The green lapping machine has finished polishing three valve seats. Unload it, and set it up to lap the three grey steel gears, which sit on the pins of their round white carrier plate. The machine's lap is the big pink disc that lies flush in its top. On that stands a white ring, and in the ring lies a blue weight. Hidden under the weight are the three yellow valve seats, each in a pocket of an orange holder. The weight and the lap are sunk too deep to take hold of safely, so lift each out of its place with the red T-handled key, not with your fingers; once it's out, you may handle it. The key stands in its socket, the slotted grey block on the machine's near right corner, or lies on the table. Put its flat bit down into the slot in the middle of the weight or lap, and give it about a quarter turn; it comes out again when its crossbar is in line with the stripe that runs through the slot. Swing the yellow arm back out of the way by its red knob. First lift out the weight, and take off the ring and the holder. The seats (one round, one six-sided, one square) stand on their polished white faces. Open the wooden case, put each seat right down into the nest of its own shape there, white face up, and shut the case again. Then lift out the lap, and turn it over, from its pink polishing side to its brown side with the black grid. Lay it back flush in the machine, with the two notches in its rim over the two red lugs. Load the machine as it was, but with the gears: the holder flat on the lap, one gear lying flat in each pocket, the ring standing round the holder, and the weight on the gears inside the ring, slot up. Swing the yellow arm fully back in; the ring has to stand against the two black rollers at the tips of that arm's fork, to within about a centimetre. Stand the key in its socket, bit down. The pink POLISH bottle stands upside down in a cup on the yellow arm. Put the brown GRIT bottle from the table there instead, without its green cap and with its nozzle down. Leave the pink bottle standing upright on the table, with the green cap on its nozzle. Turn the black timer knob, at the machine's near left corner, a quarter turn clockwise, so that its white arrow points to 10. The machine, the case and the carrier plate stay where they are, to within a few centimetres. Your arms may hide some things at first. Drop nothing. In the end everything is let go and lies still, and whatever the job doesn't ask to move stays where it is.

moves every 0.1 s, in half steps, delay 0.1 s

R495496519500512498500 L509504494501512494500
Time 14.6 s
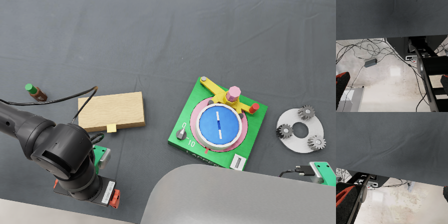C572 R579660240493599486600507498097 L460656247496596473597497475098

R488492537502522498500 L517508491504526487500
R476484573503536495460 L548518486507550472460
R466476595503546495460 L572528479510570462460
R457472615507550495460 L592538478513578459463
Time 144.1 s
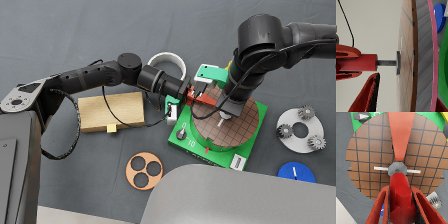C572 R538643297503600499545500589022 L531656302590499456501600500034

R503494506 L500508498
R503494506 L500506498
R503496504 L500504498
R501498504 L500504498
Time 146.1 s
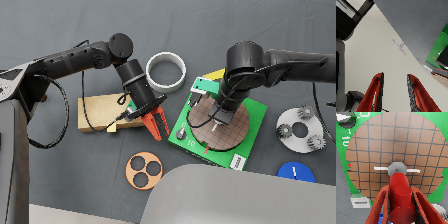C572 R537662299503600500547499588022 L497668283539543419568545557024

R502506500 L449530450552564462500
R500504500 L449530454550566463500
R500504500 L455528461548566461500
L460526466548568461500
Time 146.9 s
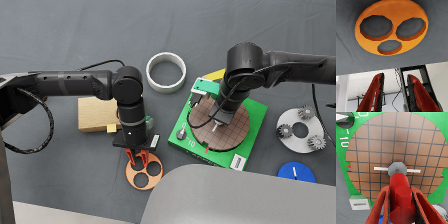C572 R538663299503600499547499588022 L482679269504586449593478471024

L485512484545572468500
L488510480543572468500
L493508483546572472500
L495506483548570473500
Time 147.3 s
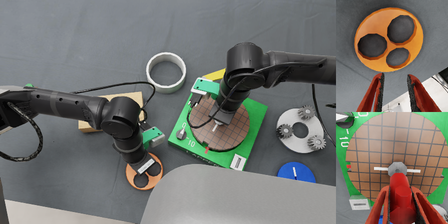C572 R538663299503600499547499588022 L481682267507598479557479421024

L500508486545564476500
L496512490539556481500
L498518498523532490500
L498522502508510497500
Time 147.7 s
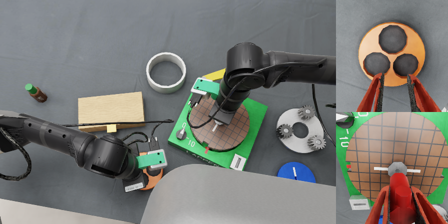C572 R538663299503600499547499588022 L482684266518598502520498402024

L501516508
L499510508
L499506504
L498504502
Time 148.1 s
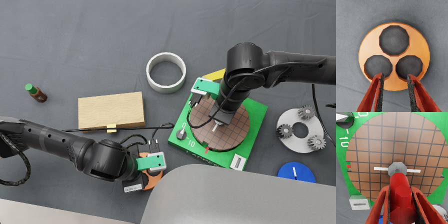C572 R538663299503600499547499588022 L482685267518598504519500402024

hold
hold
R501506496500488500490
R503510495500476500490
R503514493500482500490
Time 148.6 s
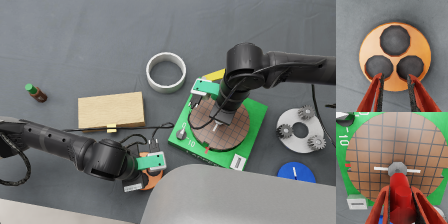C572 R538664299503600500538499592022 L482686267518598503519500402024

R501514494500492500490
R501510496
R502508498
R502504500
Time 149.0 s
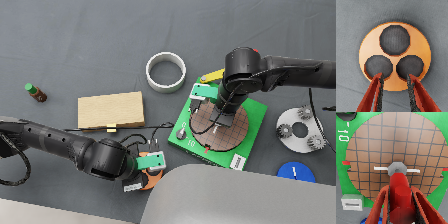C572 R538666299503600500536499593022 L482686267518598503519500402024

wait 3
R502500498
R504500497
R502500498
hold
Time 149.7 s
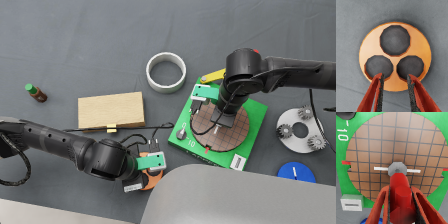C572 R538666299503600500536499593022 L482686267518598503519500402024

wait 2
R498504498
R496506499
R496508499
R498508500
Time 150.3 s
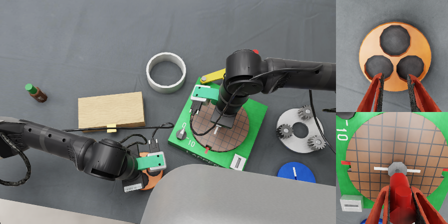C572 R538667298503600500536499593022 L482686267518598503519500402024

R498510500
R498512500
R498508500
R498504498
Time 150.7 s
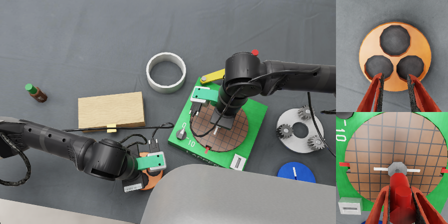C572 R538669298503600500536498593022 L482686267518598503519500402024

hold
hold
R498506500
R500510500
R498510500
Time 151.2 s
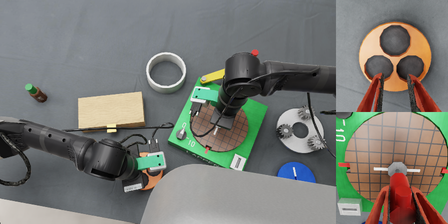C572 R538670298503600500536499593022 L482686267518598503519500402024

R498508500
R498504500
hold
hold
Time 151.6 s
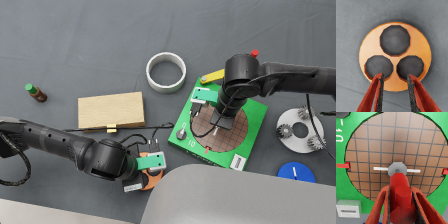C572 R538670299503600500536498593022 L482686267518598503519500402024

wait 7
R502504498500504502490 L497518496
R505510495500508502490 L497534494500498500500
R506506497500536500490 L495546495
R504504499498564500490 L500546498
R504502499498586500490 L500534502
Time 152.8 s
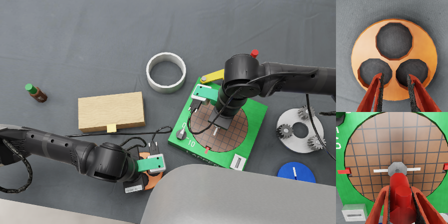C572 R538670298503600499564498576022 L481694267517598504520500402024

R504502501500604502490 L504520501
R505502503500610500490 L507508503500500500476
R507502503500610500490 L504502499500500500476
R507502503500606500490 L506500499500500500490
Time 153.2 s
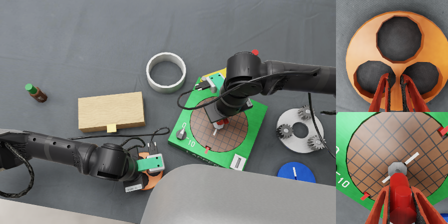C572 R537670298502600498599498515022 L480696268517599504521500402004

R509502503500602500490 L506500499
R508502501500576500490 L506500499
R506502501500550500490 L506500499
R508498501500526500490 L504500499
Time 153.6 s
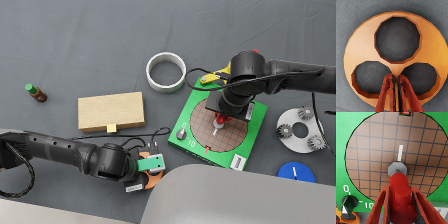C572 R537670298500600497591499458022 L481696267517599503520500402004

R508496501500508500490
R508496501
R506496499
R506498499
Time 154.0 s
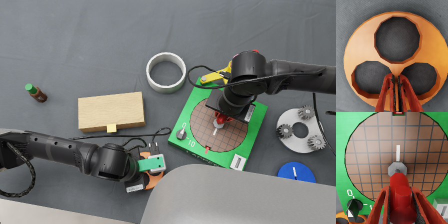C572 R537670298500600497590499456022 L481696267517598503520500402004

R506498499
R506498499
R506498499
R504498499
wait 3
R502498500 L498492500
R502496502 L496486503
R500494502 L496480503
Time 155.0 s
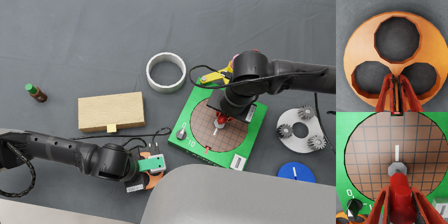C572 R538670298499600497590499456022 L481696267517599503520499402004

R500492502 L494480499
R500492502 L496484503
R500492500 L496492503
R500496500 L494496503
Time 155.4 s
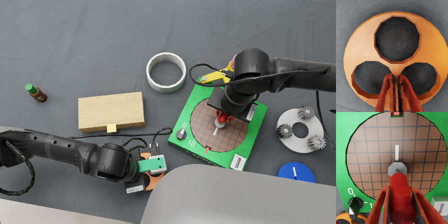C572 R538668298499600497589499455022 L482694267518598503520499402004

L494496501
L494496501
L494496501
L496496501
hold
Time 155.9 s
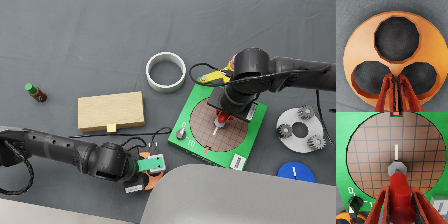C572 R538668298499600497590499455022 L481694267517598503520499402004

hold
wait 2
R500488500 L514482508
R502474502 L527466516
R519460491502494500490 L550440528
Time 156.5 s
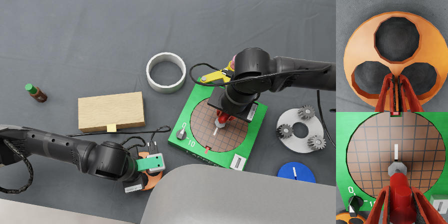C572 R538666298499600497590499456022 L481691268516599502522499402004

R537454481502488500490 L568424529501506496498
R573468455502482500490 L586416542503510495498
R601482436502478500490 L596418552504510497498
R622500418500478500490 L610432558502510500498
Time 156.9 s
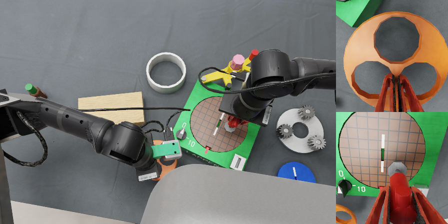C572 R548660289499600498595500469022 L494675275516599502519499402004

R629512415500480500490 L619444554502510498498
R631520410500480498490 L626470549502510498498
R630526406498482498490 L628490547500510500498
R626532407498482500490 L623520542498510500498
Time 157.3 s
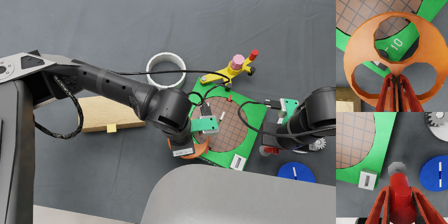C572 R570662272500600499599500489022 L516668288515599502515500401004

R626538409498482500490 L620540536500510498498
R605544427496484499490 L581554524500508498498
R581550443496488499490 L549560512498506500498
R538546471498494500490 L517544503
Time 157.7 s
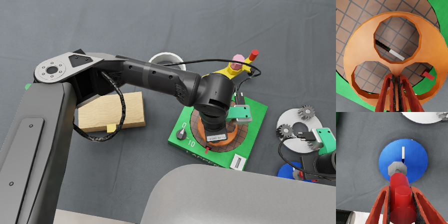C572 R591670259502600499600498505022 L532678294515599501509499400004

R508538488 L501528506
R498524498 L498514500
R496514503 L500508502
R494508501 L501506504
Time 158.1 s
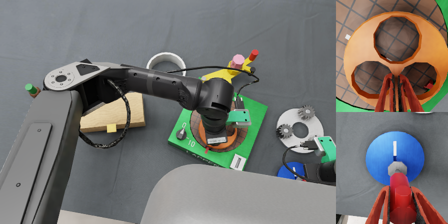C572 R592674258502600498600499505022 L532681294515599500508499400004

R494504503 L501504504
R494502501 L501504504
R496502501 L502504502
R496502501 L502504502
R496502501
R498502500
